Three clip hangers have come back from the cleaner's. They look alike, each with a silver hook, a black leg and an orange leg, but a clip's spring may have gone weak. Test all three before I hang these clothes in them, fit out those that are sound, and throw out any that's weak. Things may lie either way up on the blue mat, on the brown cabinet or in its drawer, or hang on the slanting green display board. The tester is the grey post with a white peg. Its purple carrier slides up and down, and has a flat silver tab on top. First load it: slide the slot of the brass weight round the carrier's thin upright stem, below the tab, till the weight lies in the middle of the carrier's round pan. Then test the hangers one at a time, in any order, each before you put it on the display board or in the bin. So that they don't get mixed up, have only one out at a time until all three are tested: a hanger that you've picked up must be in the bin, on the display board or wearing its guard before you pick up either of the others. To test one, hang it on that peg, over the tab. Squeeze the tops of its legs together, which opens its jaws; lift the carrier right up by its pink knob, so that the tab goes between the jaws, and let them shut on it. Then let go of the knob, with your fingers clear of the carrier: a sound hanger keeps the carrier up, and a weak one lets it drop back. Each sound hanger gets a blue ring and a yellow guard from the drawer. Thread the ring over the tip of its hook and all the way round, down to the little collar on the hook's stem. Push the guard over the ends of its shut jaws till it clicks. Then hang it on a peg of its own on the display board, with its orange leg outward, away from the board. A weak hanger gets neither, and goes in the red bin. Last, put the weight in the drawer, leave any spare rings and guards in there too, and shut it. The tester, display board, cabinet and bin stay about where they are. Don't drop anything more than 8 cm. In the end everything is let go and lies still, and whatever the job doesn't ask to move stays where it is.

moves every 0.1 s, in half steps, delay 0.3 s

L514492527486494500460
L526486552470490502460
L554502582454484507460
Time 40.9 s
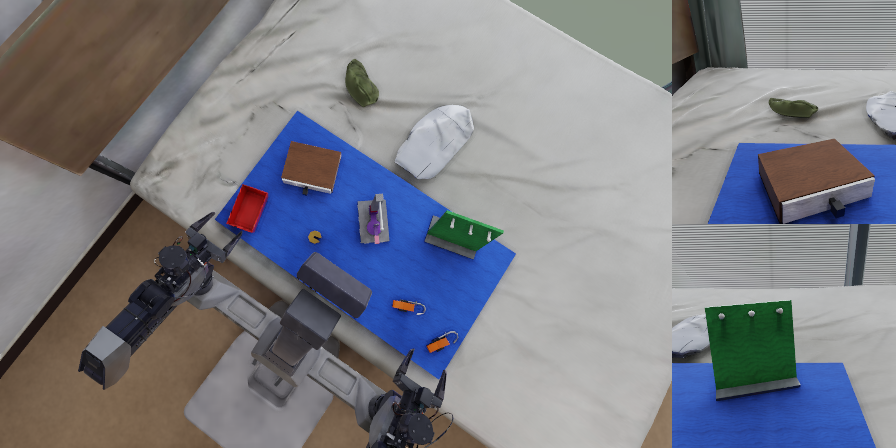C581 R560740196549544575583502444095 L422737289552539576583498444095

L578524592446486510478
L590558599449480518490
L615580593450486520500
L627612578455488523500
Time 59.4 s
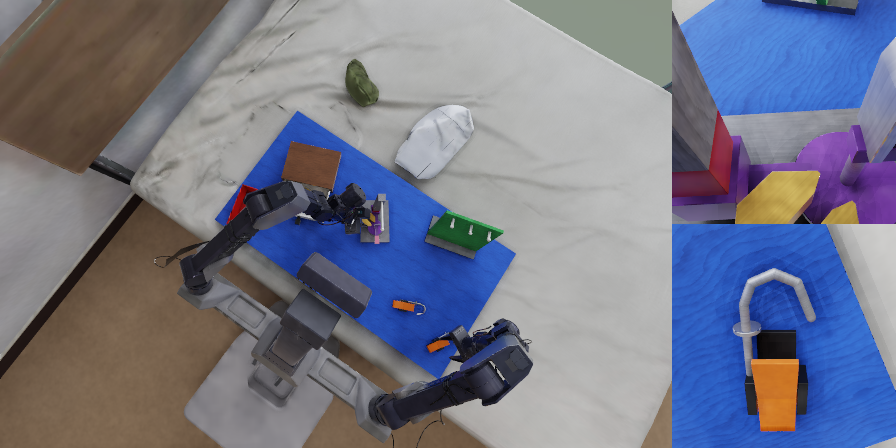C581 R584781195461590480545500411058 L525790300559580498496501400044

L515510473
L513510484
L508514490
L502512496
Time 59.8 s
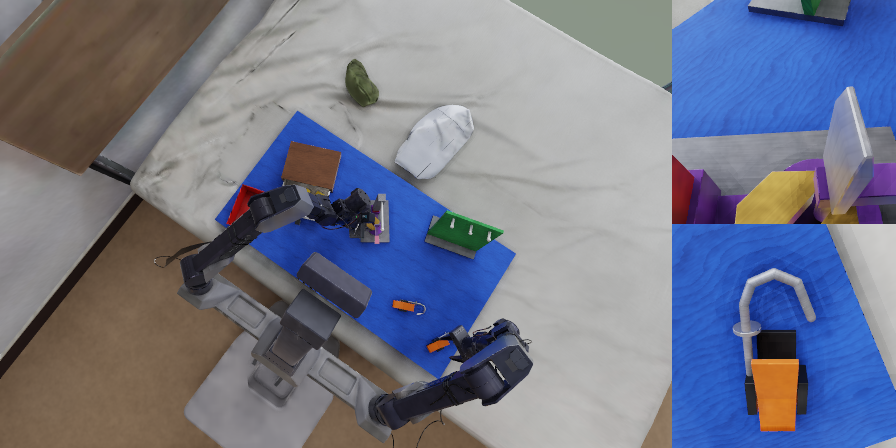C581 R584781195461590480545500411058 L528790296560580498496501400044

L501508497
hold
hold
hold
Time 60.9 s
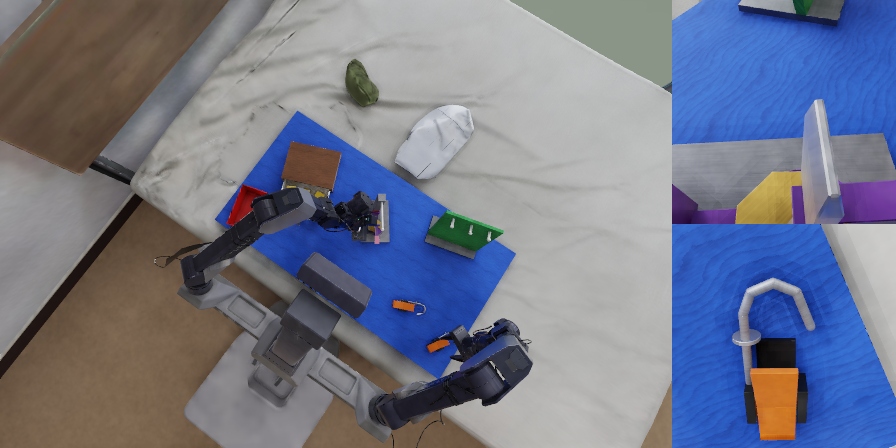C581 R585783196463591481544500410058 L530791294560580498496500400049

R478542496 L474476498
R478536496 L463464503
R476534497 L460462508
R480522499 L457464512
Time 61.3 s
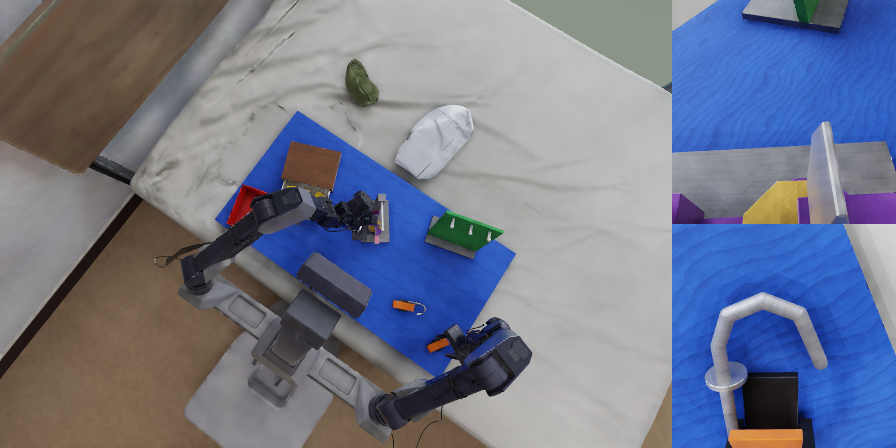C581 R584793195462591481544500410058 L531790295561579498496501400055

R486510500 L459466511
R492506503 L471482510
R492504503 L483496504
R492504503 L490504500
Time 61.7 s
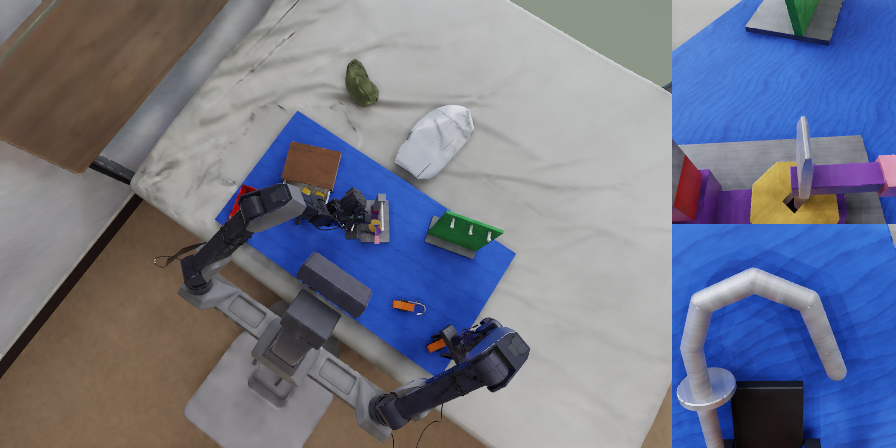C581 R582798194461590481544500410058 L524782295561579497495500400055

R492504503 L489508498
R492504503 L489508498
R492504503 L489510498
R494504502 L489510498
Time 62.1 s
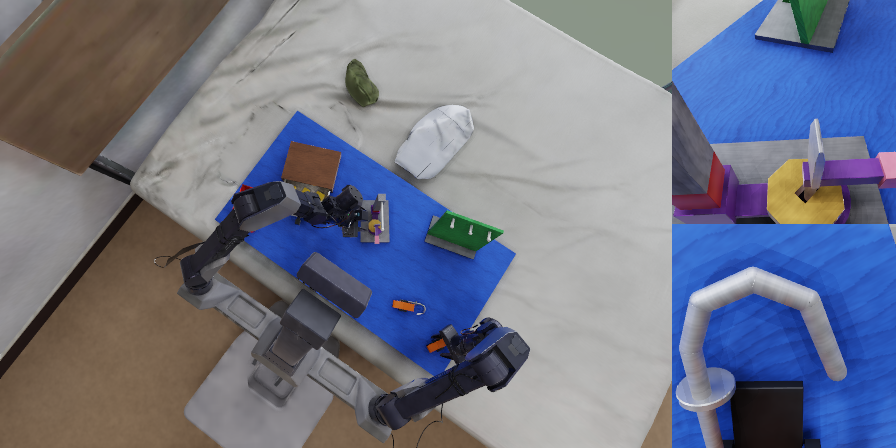C581 R582798194461590481544500410058 L523779296562578498496501400055

R497502502 L489510498
L490510500
L490508500
L490508500
L492508498
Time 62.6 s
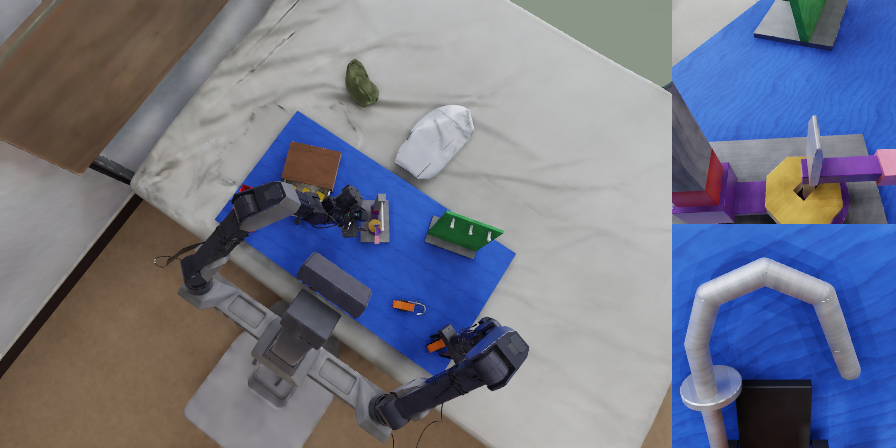C581 R581799194461590481545501411058 L523780296562579498496500400055

L492508498
L492508498
L492508498
L492508498
L492508498
R500500500500500500460 L490508500
R500500500500500500460 L493506500
R500500500500500500460 L493506500
R500500500499500498464 L493506500
R500500500499500498464 L494506499
R500500500500500500464 L494506499
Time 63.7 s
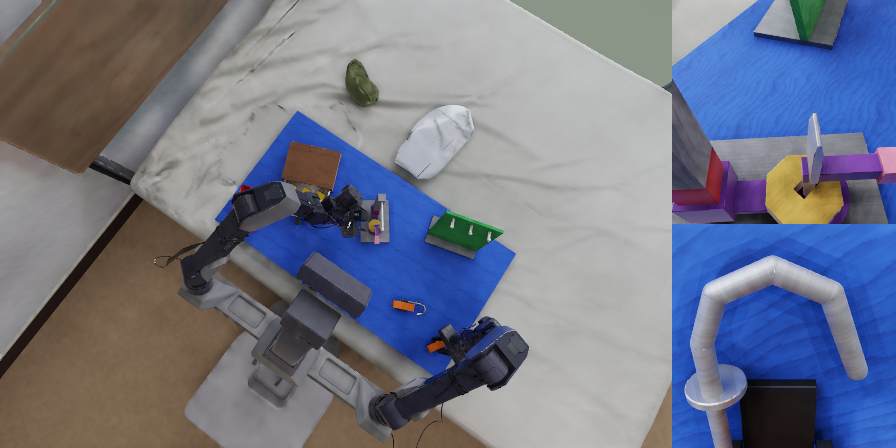C581 R581799194460590481545501411037 L522780296562579498496501400055

L493506500
L493506500
R503484501 L494506499
R503468501 L494506499
R507450503 L494506499
R516438506503500493490 L494504499
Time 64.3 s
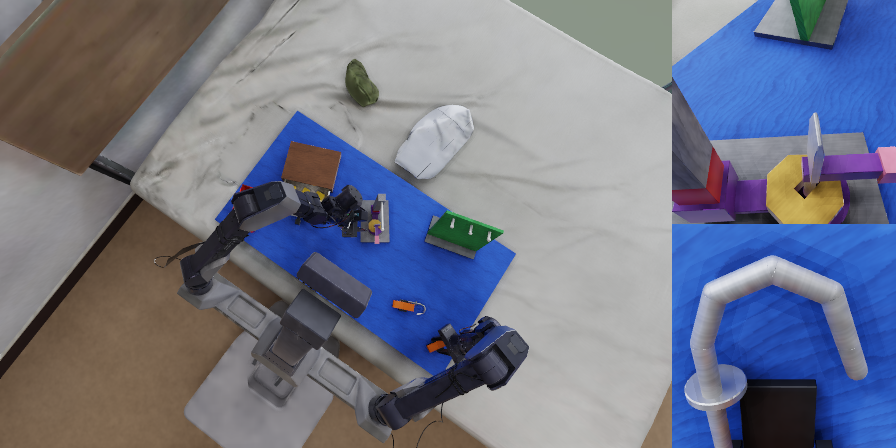C581 R580799194460590480545500411037 L522780296562579498496501400055

R517438508503500493490 L494504499
R517442503501502494490 L494504499
R516464501 L494506499
R512484499 L494506499
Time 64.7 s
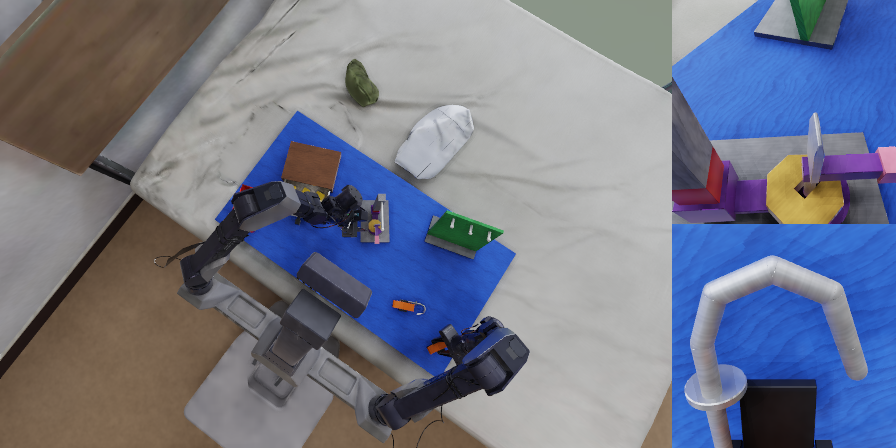C581 R579791194458589479545501411037 L522780296562579498496501400055

R508494497 L494506499
R508496497 L494504499
R508496497 L494504499
R508496497 L496504501
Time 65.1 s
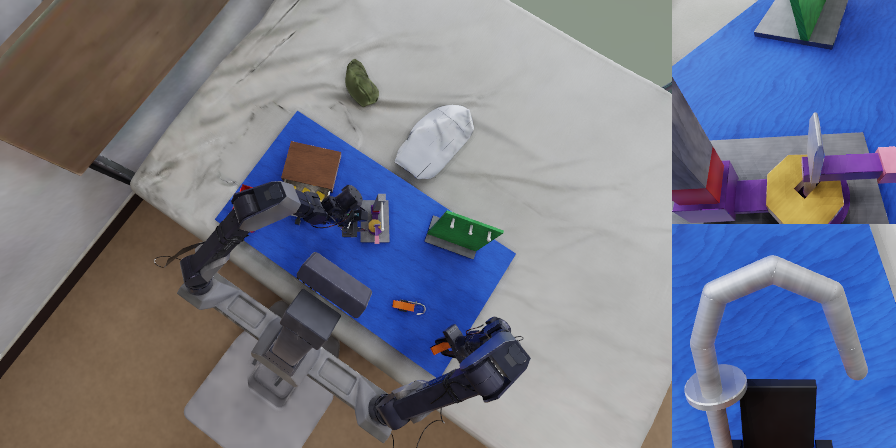C581 R580785195459589480545501411037 L522780296562579498496501400055

R508496497 L494504499
R508496497 L496504501
R505496497 L494504499
R503498498 L496504501
L496504501
L496504501
L496504501
L496502501
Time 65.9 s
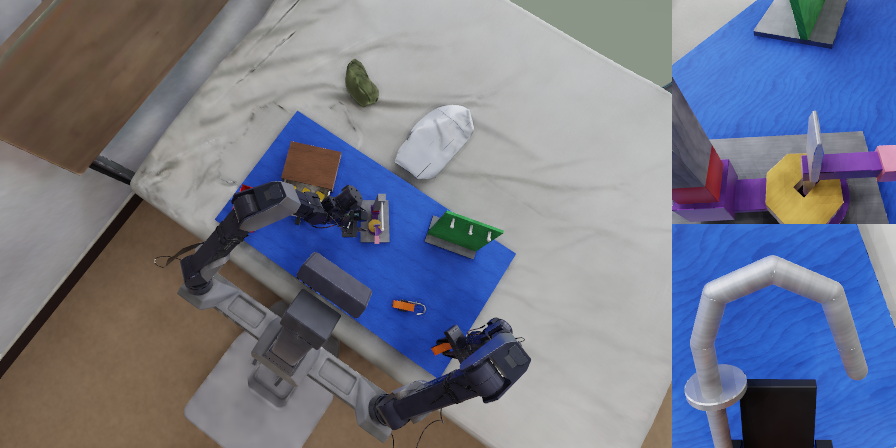C581 R581785195460589480544500410037 L522780296561579498496501400055

L497502499
L496504498
R485494525509484492490 L485472493500494483495
R471488549519470485490 L475442488501490466495
R448478580529456478490 L460404484500488447500
R440474592533450475490 L455382485501486434500
R432470603541446474490 L454398486501488446500
R431468604542448473490 L460422488502492457500
R428468603543450475490 L478458493501498477500
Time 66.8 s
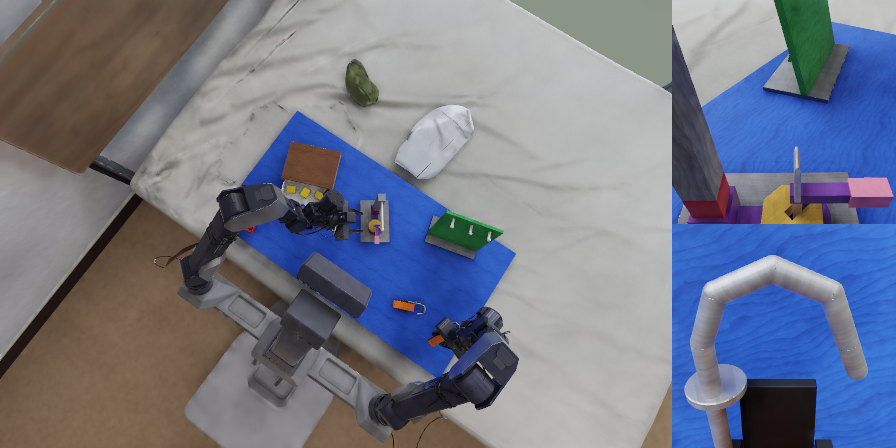C581 R577783204475596485561504421037 L518768293581559502502501400050

R426468604546450478490 L489490495498500494500
R425470603549452479490
R423470604550456480490
R419472602551458482490
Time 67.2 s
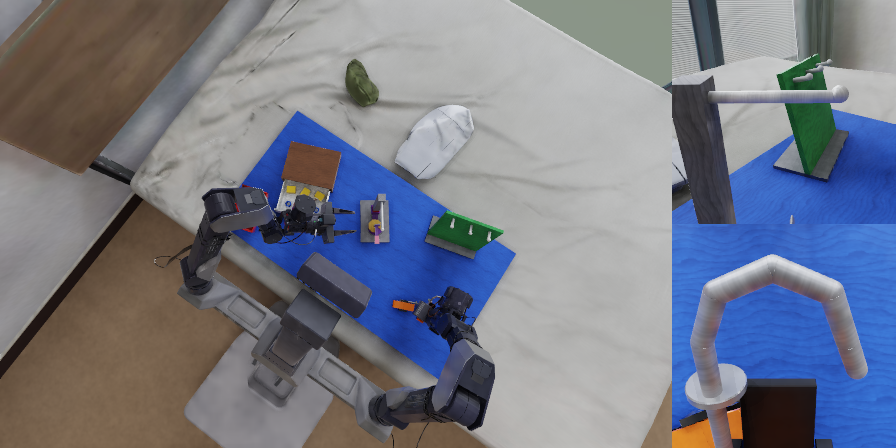C581 R566778224497600508585507447037 L512755291593537506506501400050

R419474602552460484490
R417476601554462487490
R415478602554466490490
R414482598553470493490
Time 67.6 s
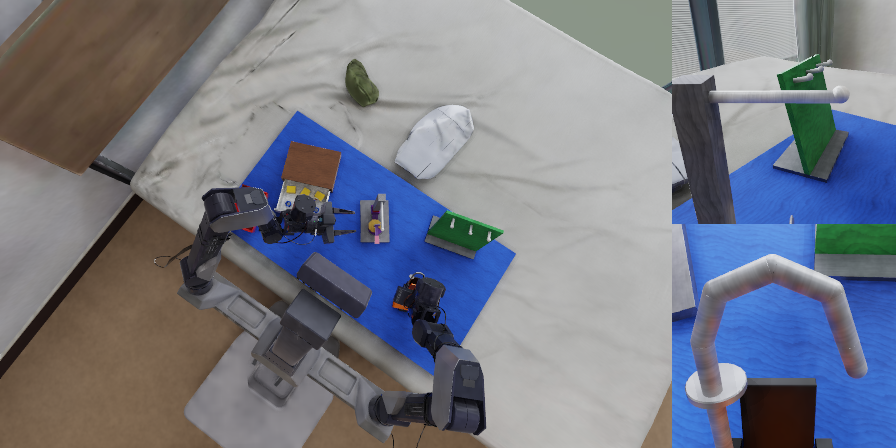C581 R555771246506590543597505475037 L512755291593537506506500400050

R415486595551472494490
R427494574540478499490
R438502558530482501490
R460506530514490500490
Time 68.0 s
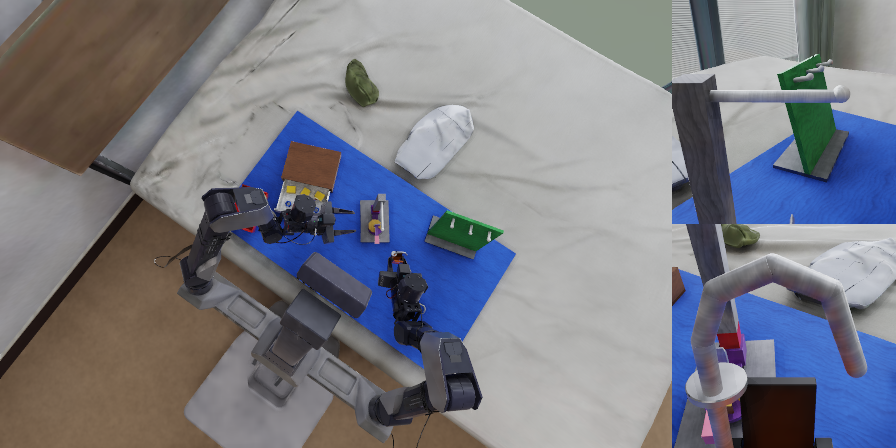C581 R543763268503564576600501496037 L512755291593537506507500400050

R474510508503494501490
R482504502
R487498502
R487498502
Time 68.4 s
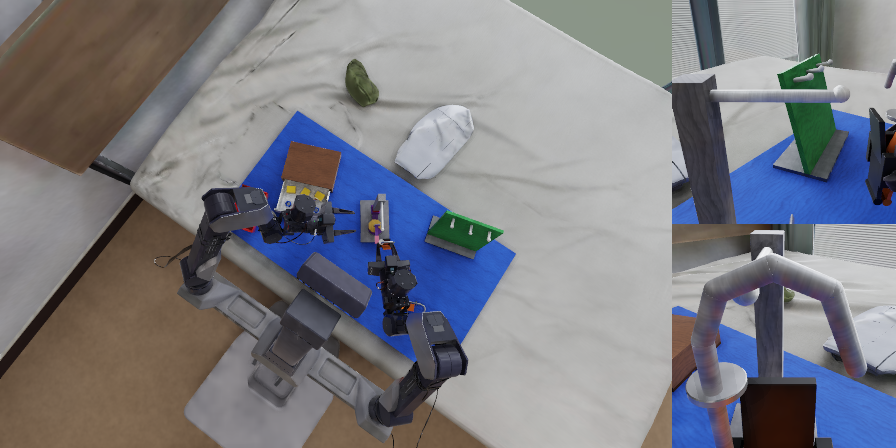C581 R535763277496551586600499504037 L512755291593537506507500400050

R487498502
R487498502
R487498502
R487498502
R487498502
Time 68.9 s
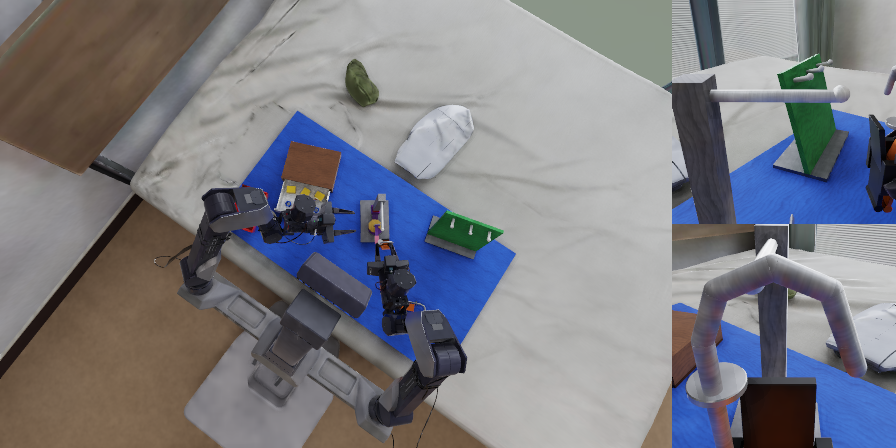C581 R535764277496551586600499505037 L512755291593537506507500400050

R487498502
R491498501
R496498501
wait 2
R494502523500502500490
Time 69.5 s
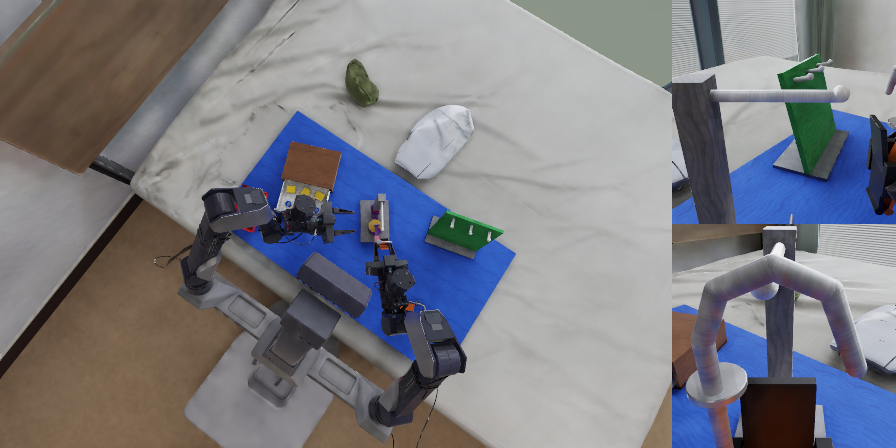C581 R533763277495550586600500506037 L512755291593537506507500400050

R493506546498506501490
R493506556
R492508549
R494506548
R494504548
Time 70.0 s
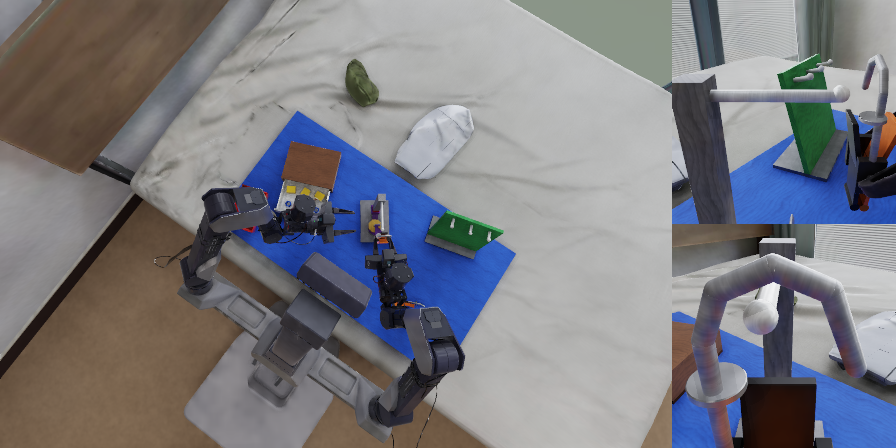C581 R533762283497550587600500504037 L512755291593537506507500400050

R496508539
R498514528
R499520513
R502524503
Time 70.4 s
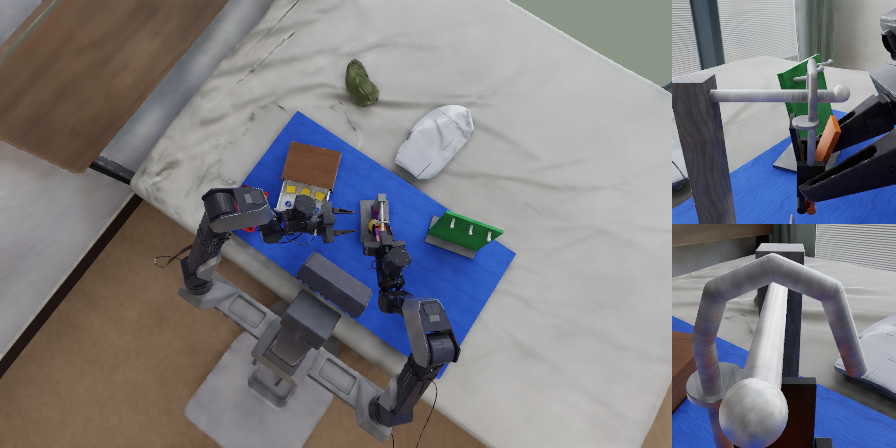C581 R532762292497550587600500504037 L512755291593537506507500400050

R504520499
R504512499
R503506498
R504504499
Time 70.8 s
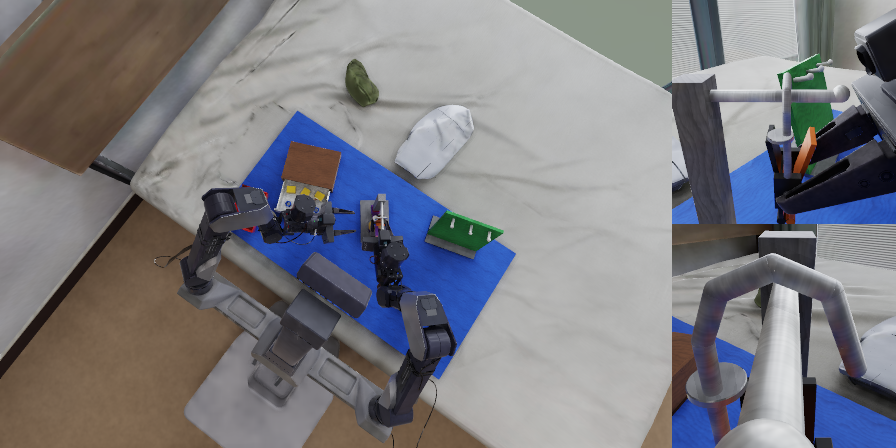C581 R531765295497550586600500504037 L512755291593537506507500400050

R504504499
R504504499
R504504499
R504504499
R504504499
R504504499
R503504498
R503504498
R504504499
R504502499500500500520
R504502499500502500520
R506502498499502498517
R505504497
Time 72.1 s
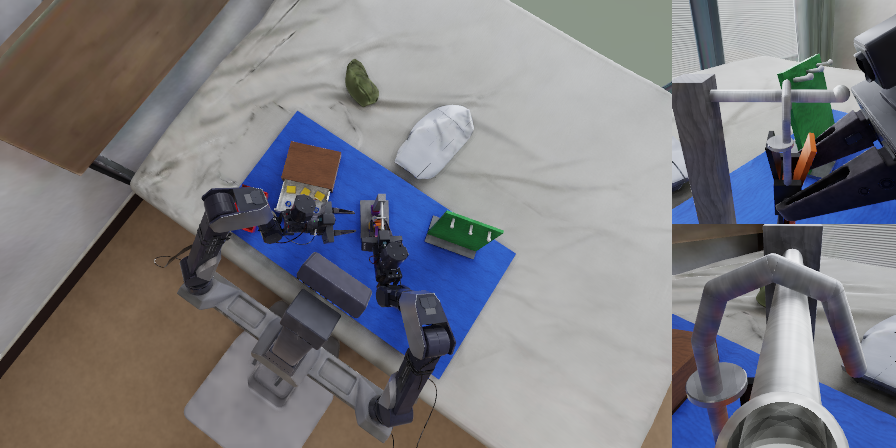C581 R531765295496550586600500505038 L512755291593537506507500400050

R503504498
R503504498
R503504498
R503504498
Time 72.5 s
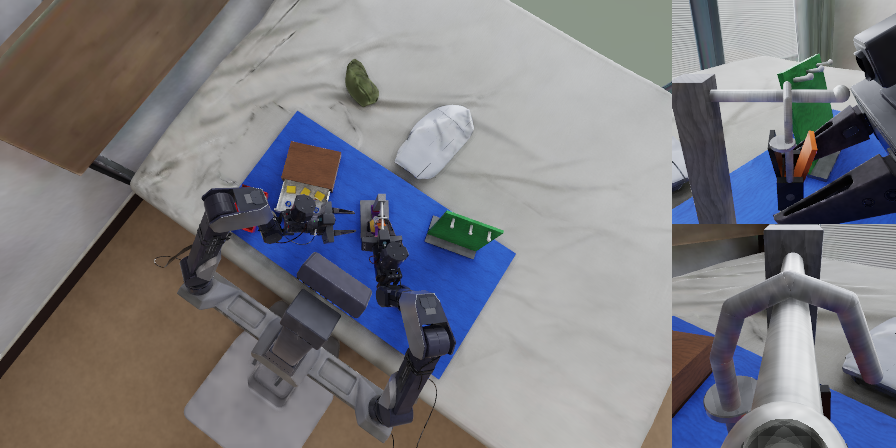C581 R531765295496550587600500505055 L512755291593537506507500400050

R503504498
R504490481
R504476463
R502478440
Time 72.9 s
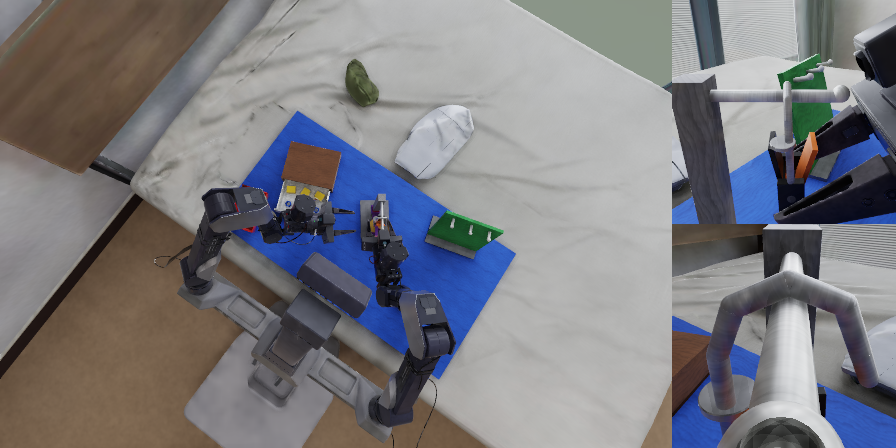C581 R531765295496550587600500504055 L512755291593537506507500400050

R505476433500500500500
R503528423488498501500
R500568422483496500500
R501576434483498500500
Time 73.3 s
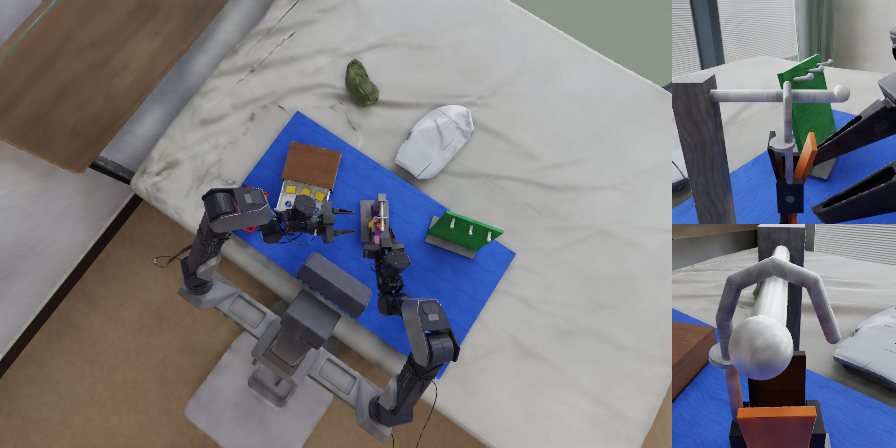C581 R532764287498552585600499503055 L512755291593537506507500400050

R503576444483498500500
R501542470490498500500
R503520486
R502504496
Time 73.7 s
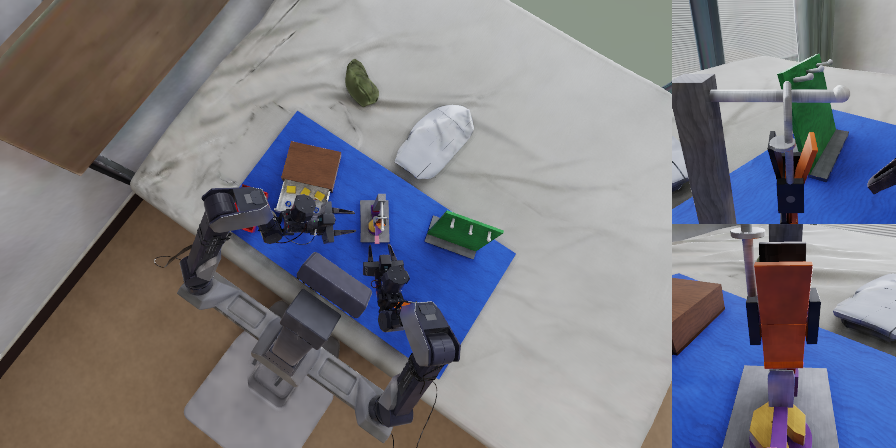C581 R532772276497558582600499505055 L512755291593537506507500400050

hold
hold
hold
hold
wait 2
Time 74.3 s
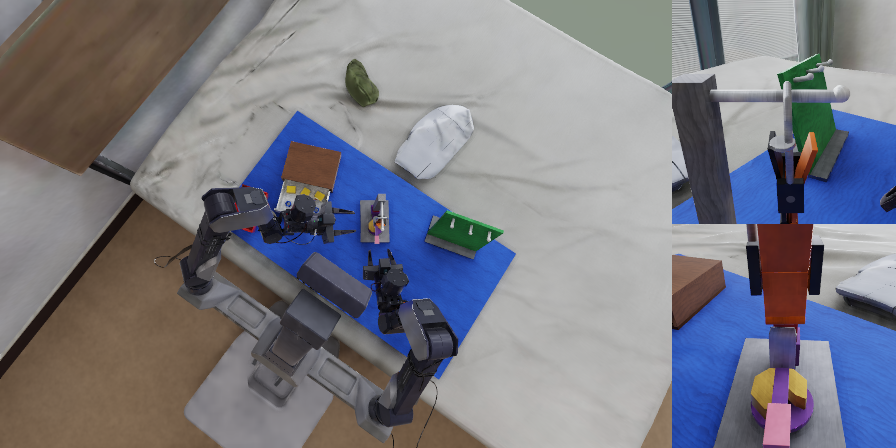C581 R532777272496561579600500505055 L512755291593537506507500400050

R496514519498504501481 L530502501500504500500
R493528539498508501481 L563502503500506500500
R492534545500508500489 L582500507502506499500
R491532536 L584504503502508499500
R493530532 L568510500
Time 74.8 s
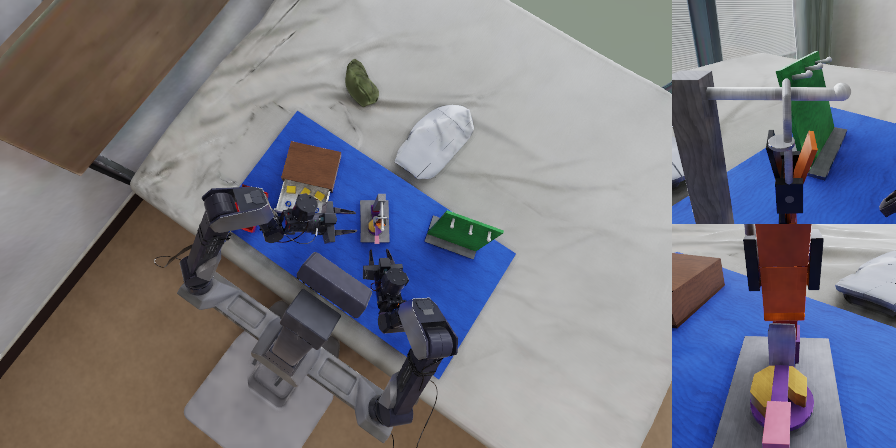C581 R533778274497561579600500504043 L514755292592538505506499400050

R494526533 L552516501
R496518519 L541520496
R498510508 L541520496
R499502503 L525514495
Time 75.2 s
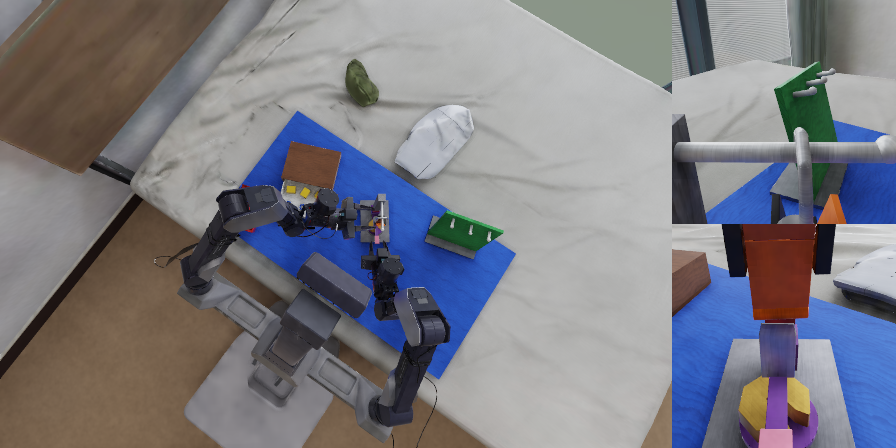C581 R532783280499561579600500501037 L527755294593536503503500400050

L511508495
L503502498
L503500498
hold
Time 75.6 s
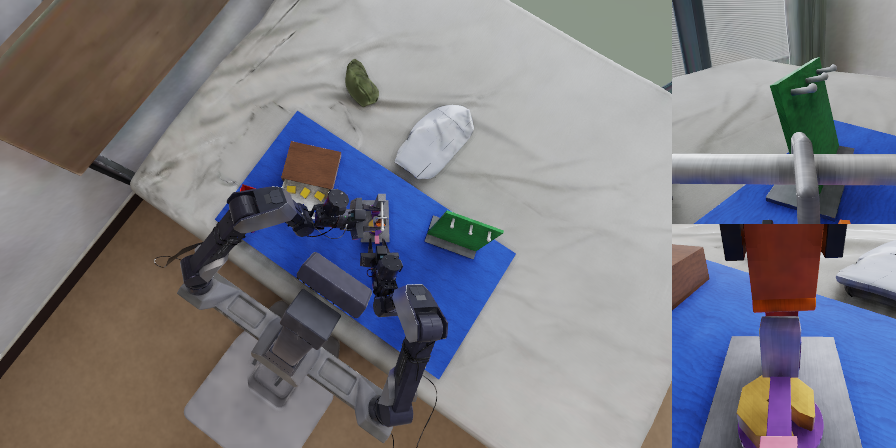C581 R532785282499562579600500501037 L534757294593537502502500400050

hold
hold
hold
hold
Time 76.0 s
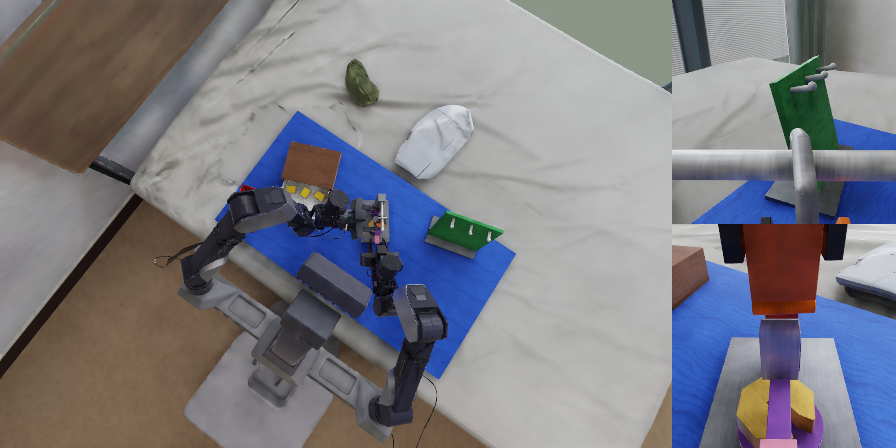C581 R532785282499561579600500501037 L534758294593537502502500400050

hold
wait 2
R500502500500500500463 L497500502500500500460
R500500500500500500463 L495500503500500500460
R500500500500500500478 L495500503500500500463
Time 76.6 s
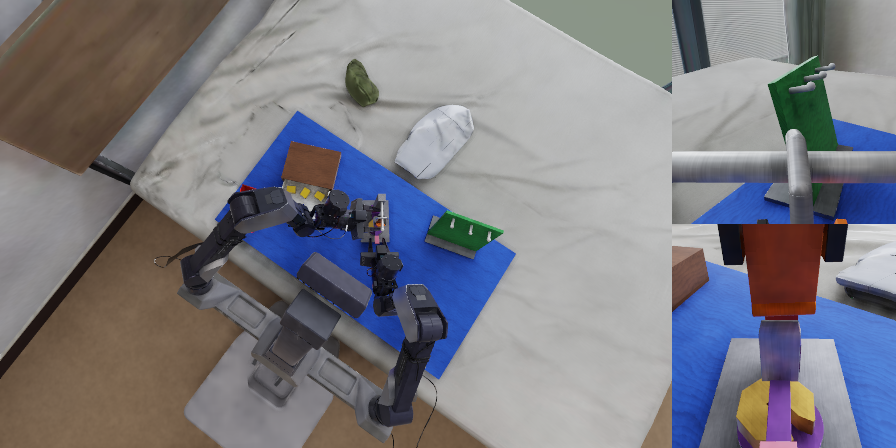C581 R532785282499561579600500501037 L534758293593537502502500400050

R500500500500500500487 L497502502498500501481
R500500500500500500487 L497496499500500500482
R500500500500500500487 L497492499500500500482
L497496499
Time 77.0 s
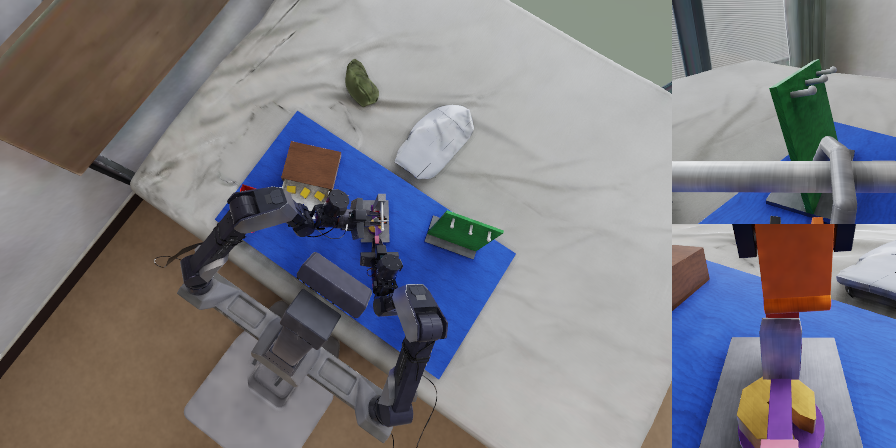C581 R532785282499562579600500501014 L534757294593536502502500400019

L496498501
hold
hold
hold
hold
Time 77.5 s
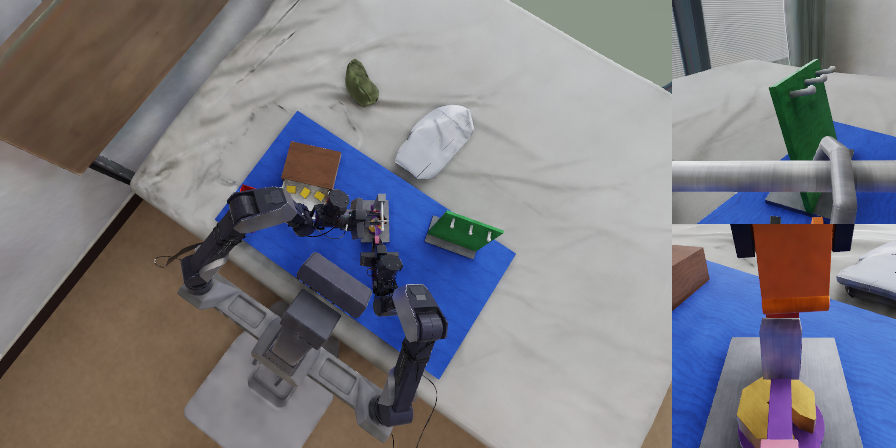C581 R532785282499562579600500501014 L534757294593536502502500400019

hold
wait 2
L501502497500500500532
L502504496500500500532
L501506497500500500525
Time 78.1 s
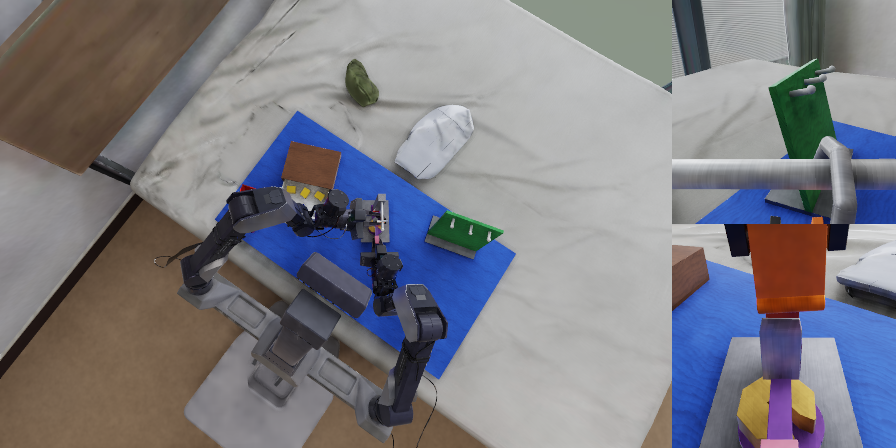C581 R532785282499562579600500501014 L534757294593536502502500400019

L502504499500500500506
L501504497
L501504497
L499504498
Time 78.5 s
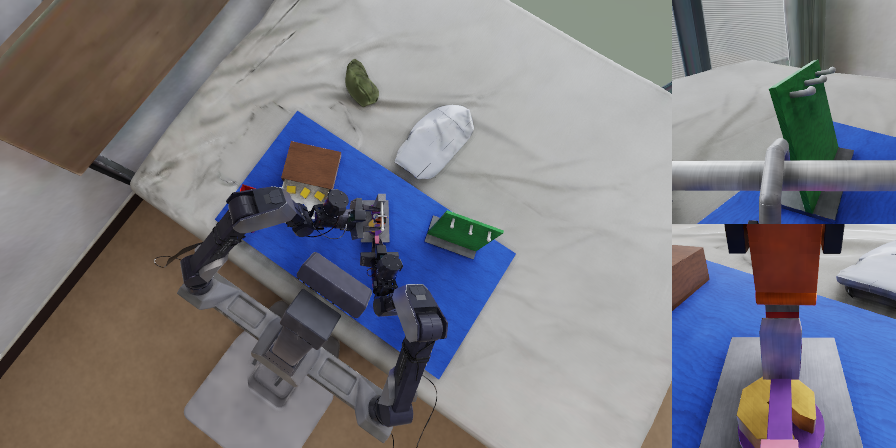C581 R532785282499562579600500501014 L534757294593536502502500400050

L499504498
L476492500
L452482501
L436484505501504502500
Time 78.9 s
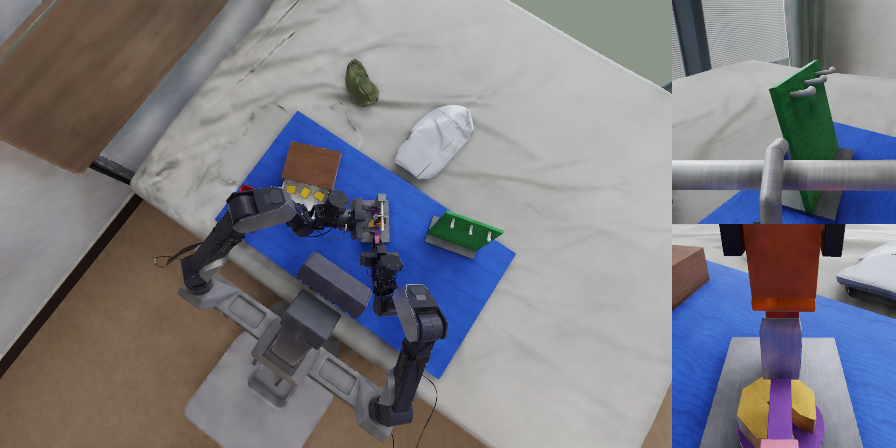C581 R532785282499562579600500501014 L534757294593536502502500400050

L430490512504506502500
L449552525506520515500
L472604534507534524500
L486634546503532525500
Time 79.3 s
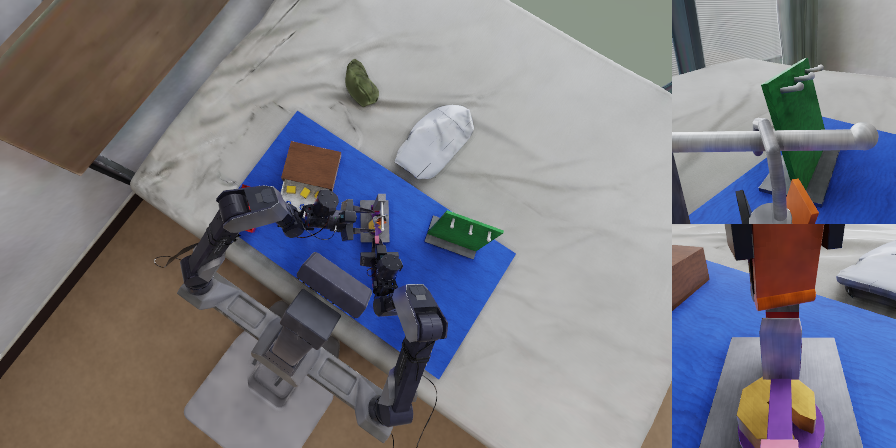C581 R532785282499562579600500501014 L525756292593537499499500400050

L485638542498530521500
L487614533496524515500
L489592530495516511500
L496552515496508505500
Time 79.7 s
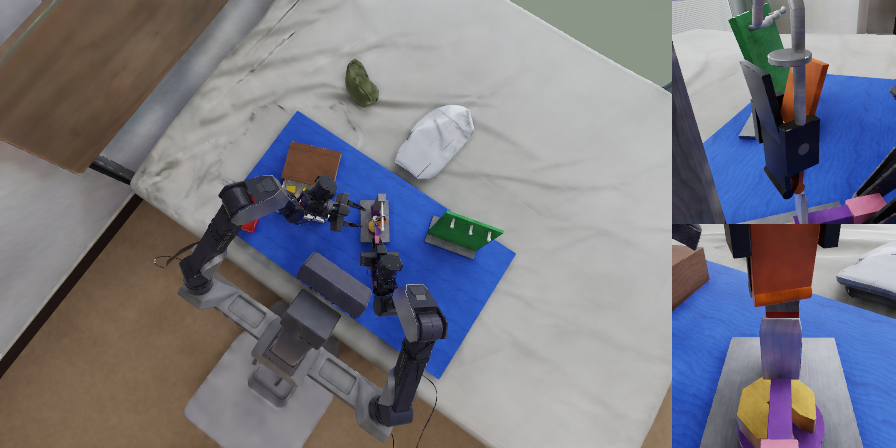C581 R532785282499562579600500501014 L519772297585548481476504403050

L498524508
L500508500
hold
hold
